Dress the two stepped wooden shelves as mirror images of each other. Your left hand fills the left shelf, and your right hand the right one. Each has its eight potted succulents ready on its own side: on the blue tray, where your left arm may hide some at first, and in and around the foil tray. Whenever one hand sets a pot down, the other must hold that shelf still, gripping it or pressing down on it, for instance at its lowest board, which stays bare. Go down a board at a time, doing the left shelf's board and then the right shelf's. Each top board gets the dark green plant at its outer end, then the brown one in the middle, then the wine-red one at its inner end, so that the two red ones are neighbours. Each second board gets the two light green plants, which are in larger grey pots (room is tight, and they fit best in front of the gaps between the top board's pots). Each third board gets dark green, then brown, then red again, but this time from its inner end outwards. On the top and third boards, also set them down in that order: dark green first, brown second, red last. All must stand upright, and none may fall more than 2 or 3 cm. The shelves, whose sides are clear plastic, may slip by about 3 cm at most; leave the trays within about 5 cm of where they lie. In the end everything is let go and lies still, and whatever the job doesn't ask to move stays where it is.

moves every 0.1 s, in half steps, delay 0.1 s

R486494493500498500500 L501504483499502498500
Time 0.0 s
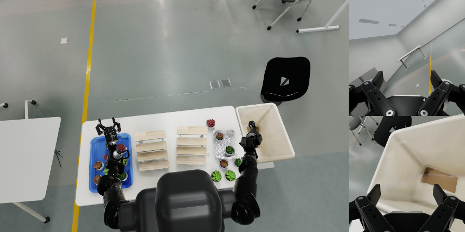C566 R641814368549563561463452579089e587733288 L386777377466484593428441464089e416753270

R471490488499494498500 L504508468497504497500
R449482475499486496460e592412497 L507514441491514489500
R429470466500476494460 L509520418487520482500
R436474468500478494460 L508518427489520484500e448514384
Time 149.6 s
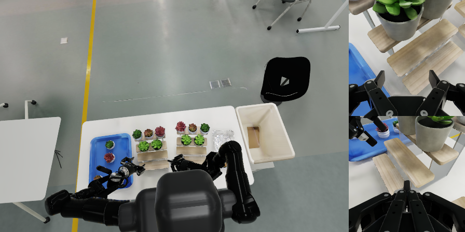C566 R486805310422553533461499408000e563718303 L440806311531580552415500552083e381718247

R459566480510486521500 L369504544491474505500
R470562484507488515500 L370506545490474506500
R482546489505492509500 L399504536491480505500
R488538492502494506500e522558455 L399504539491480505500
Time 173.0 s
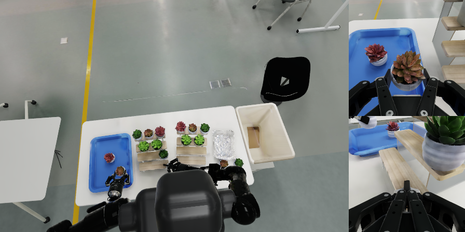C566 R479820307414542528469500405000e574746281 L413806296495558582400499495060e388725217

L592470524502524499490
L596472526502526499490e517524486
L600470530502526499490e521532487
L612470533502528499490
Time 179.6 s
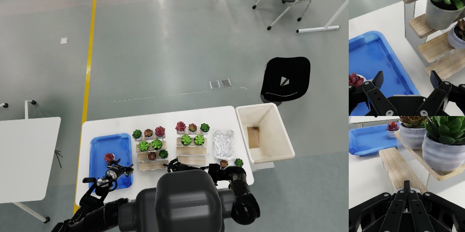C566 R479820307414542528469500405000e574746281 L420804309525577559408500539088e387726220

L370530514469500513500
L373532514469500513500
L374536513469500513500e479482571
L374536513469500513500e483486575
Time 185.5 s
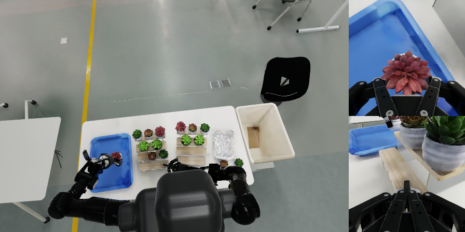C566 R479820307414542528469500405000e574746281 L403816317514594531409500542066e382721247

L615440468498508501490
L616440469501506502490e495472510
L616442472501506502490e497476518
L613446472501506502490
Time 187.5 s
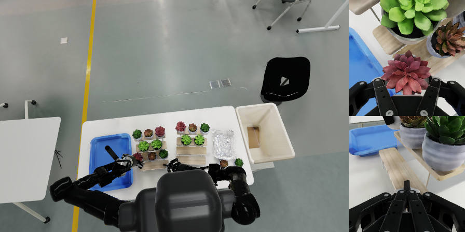C566 R479820307414542528469500405000e574746281 L439804313515594529412499547066e384715262

hold
hold
hold
hold
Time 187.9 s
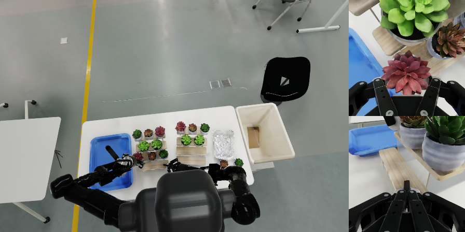C566 R479820307414542528469500405000e574746281 L439805313515594530412499547066e385714264

hold
hold
hold
hold
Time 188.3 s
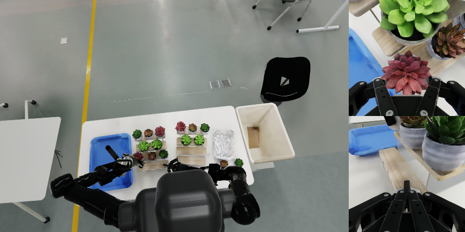C566 R479820307414542528469500405000e574746281 L440805313516594530412500547066e385714264

L507502505
L510506512502502499490
L512510514
L511514516e513496531
L509512513e515490532
L505512509
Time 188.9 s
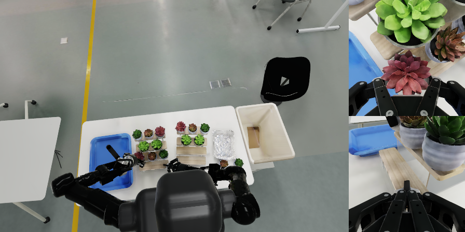C566 R479820307414542528469500405000e574746281 L441805314516594530412500548066e386714265

L502508506
L501506504
L501504504501500502514
L498502504501500502510
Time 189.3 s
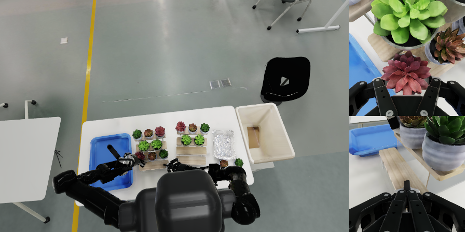C566 R479820307414542528469500405000e574746281 L442806315517594530412500548068e387713268

L498502504501500502506
hold
hold
hold
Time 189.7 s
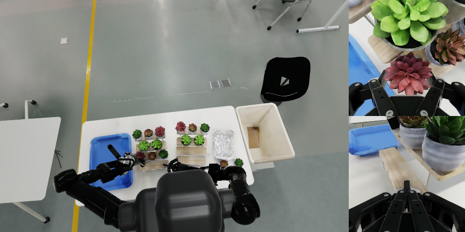C566 R479820307414542528469500405000e574746281 L442806315516594531412500548075e387713269

L498484494
L495468488
L493450482500504500500e488450486
L492436481502508499500e485436479
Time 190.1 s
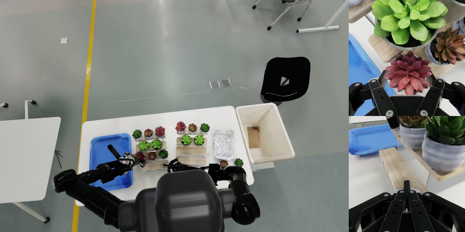C566 R479820307414542528469500405000e574746281 L441805315516594531412499548075e386711268

R505486496 L493426477505522496500
R510470497 L497418471506534495500
R526452493500502497500 L504420470509548492500
R539434493500504497500 L510424468512556490500
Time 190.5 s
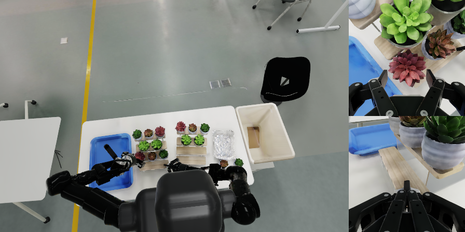C566 R481819307415544529468500405000e577745281 L441796313520593531417499556075e384704264

R559432492499510496500 L520438467511558488500
R582440491497514490500 L527450467512556487500e489450457
R589450493495516488500 L530462467511552488500e494460468
R598460492494518487540e579440509 L541474465511548485460
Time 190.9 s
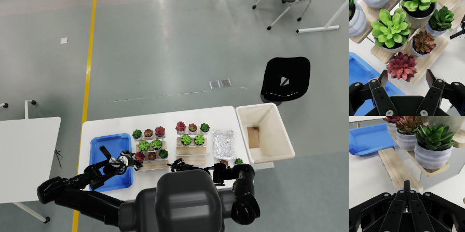C566 R488813306418547532464500407000e585740282 L443790310531590531431499572075e383698259

R607468493493520485540e576438506 L551484464511546485460
R615474493491522484540 L561490464511544482460
R594480493494518487540 L552494469508534485460
R597482493493520485540 L566504467511532482469
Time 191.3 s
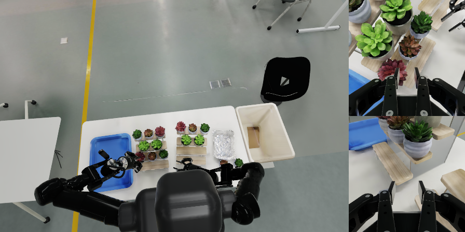C566 R501810305424553537456500410056e594734282 L448788308541586529444499583015e383696258

R601486495493520485528 L582514461511528480486
R611488494490522485513 L600522457512528477500
R591490496491518487500 L587520463509522479500
R594492496491520487500 L593524465510518478500
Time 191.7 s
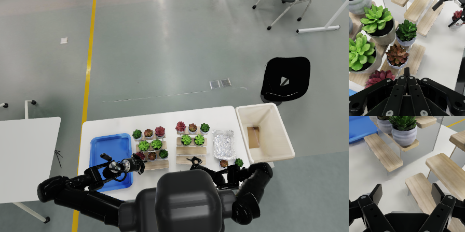C566 R511809305429558541450500413085e600729281 L456789305549583528452499588000e383699260

R598492495488520486500 L599528465509514477500
R607494495488524486500 L609532464510510475500
R590494494490520488500e548462467 L593528470507506478500
R595496495490520488500e547460462 L596532473509502477500
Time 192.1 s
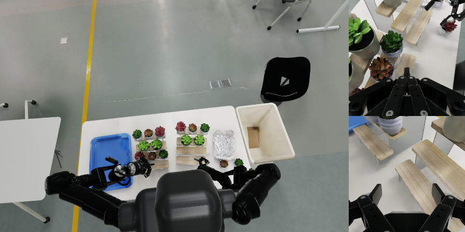C566 R524809305437564544443501418085e607723278 L468793301558576528458499591000e385706266

R600498493488522486500 L601534477509500477500
R607496495487524488500 L610538477510498475500
R588496495488520489500 L594532480509496479500
R593496494488520489500 L599534486509494477500
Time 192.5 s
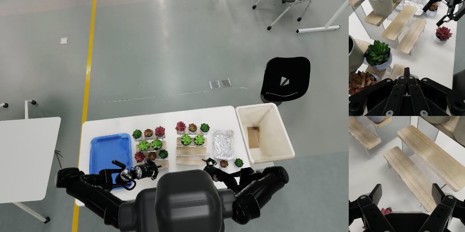C566 R534809305444569546437501422085e611719275 L477796299564571531458499591000e388714270

R598498495487520488500 L604536492510492475500
R607498495485522489500 L614540497512490474500
R590498494487520490500 L597532499510490478500
R595500495487522490500 L597534512510490475500e560608493
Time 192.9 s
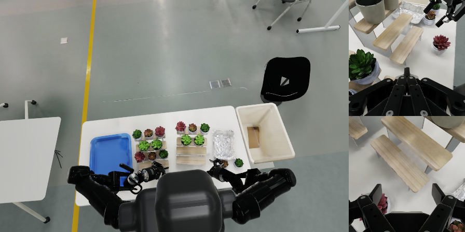C566 R546810304452574547431501427085e615714272 L488801298569564535456499590000e394726273

R600500493485522489500 L597536525512488474500e565606487
R610502493482524489500 L602540536513488473500
R589502493487520490500 L583534532510490478500
R593502494485520492500 L575534538509490479500
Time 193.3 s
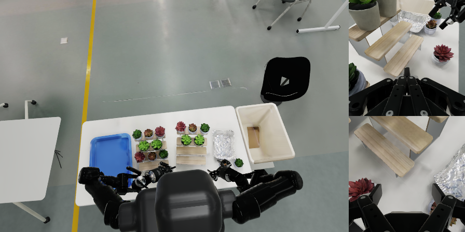C566 R558810304460579546425501434085e618708269 L499805300573555540452499588000e401737273

R598502498485522492500 L567534545510492481500
R611504497484524490500 L566538552510492481500
R591504498488520492500 L552530542508494485500
R595504497485520492500 L543532537505496488500
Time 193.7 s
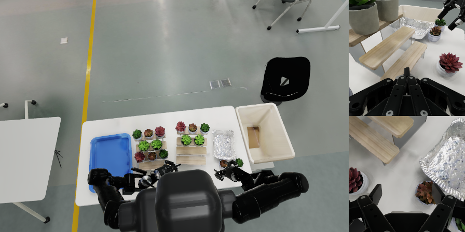C566 R571811303468584544419500441085e620703266 L508810306575548545449499586000e409746273

R599506499485522492500 L534534531504496489500
R609508498482524492500 L530538529505498490500
R589506500486520493500 L524530522503498492500
R593508502486520493500 L516528515503498495500
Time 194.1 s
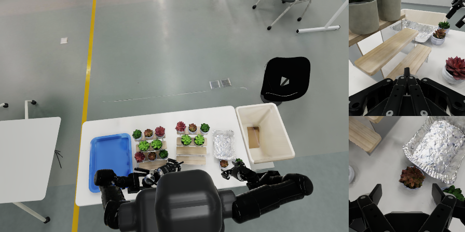C566 R583812303475588541415500447085e621699264 L511814310577544547448499585000e414750273

R598510503486522493500 L511526509
R602512505484522493500 L507526505
R588510504488520495500 L504522502e513518481
R579512506488518495500 L503520500e508516482
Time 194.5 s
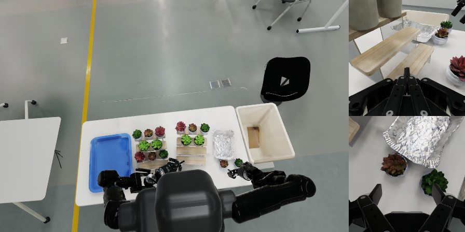C566 R594814302481591537411500454085e621697263 L512816311577542548448499585000e417752272

R567514508489516496500 L502516499
R559514510490514498500 L502514499
R550514510493512498500 L502510499
R538514510494510500500 L502508499
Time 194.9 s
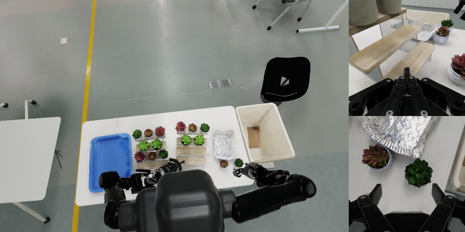C566 R602815302485593534409500459085e621697263 L513818311577542548448498585000e418753271

R525516510496508501500 L500508497
R512518511 L500506497
R505518512 L500506497
R501518510 L500506497
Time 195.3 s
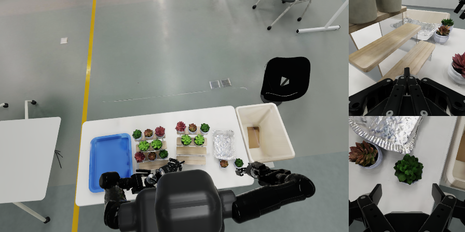C566 R607817303487594532407500463085e621698263 L513819311577542548448498585000e418754270

R498518510 L500506497
R495518510 L500506497
R494516508 L500504497
R491512508
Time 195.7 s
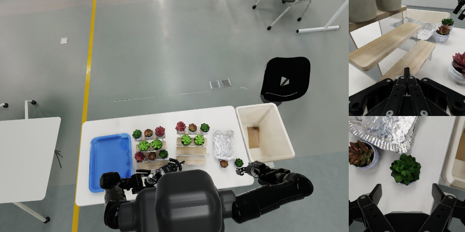C566 R608819304488594531407500463085e621699264 L513819311577542548448498585000e419754270

R490508506
R490506506
R488504505
R488502505
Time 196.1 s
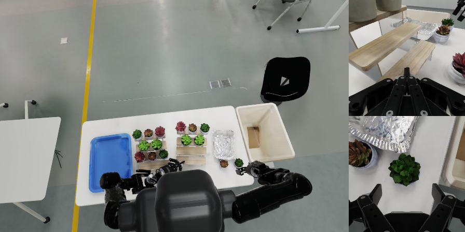C566 R608820304488594531407500463085e621700265 L513819311577542548447499585000e419754270

R490502503
R491500502
R496500501
hold
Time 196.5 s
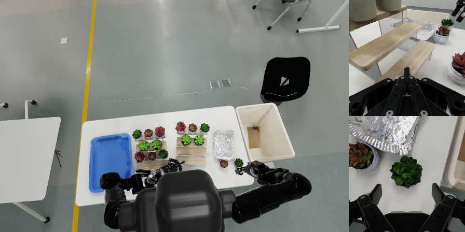C566 R607820305487594532407499463085e620701265 L513819311577542548447499585000e419754270

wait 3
R500516503
R498532510497500497500 L498504501
R496546517
R497556518
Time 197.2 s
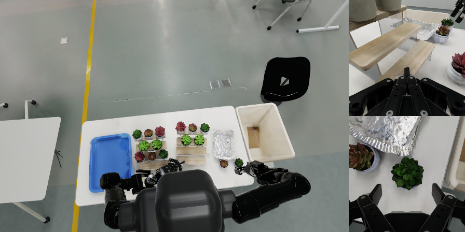C566 R606821305486594532407499463085e620702266 L513819311577542548447499585000e419754270

R497556518
R497552518
R495544515
R496536514
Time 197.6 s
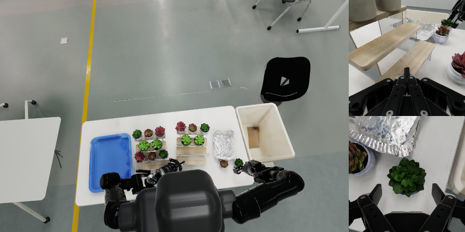C566 R606828307487594531407500463085e618708269 L513819311577542548448499585000e419754270

R496528511
R498522510
R498516507
R500510506
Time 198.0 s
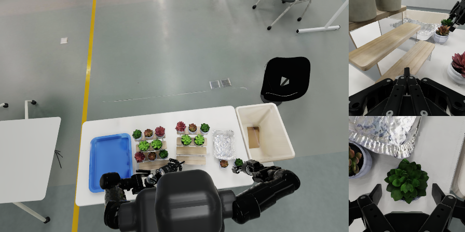C566 R605831308487594531407500463085e617711270 L513820311577542548448499585000e419754270

R500506506500500500470
R500504506500500500470
R501502504500500500481
R500502503500500500495
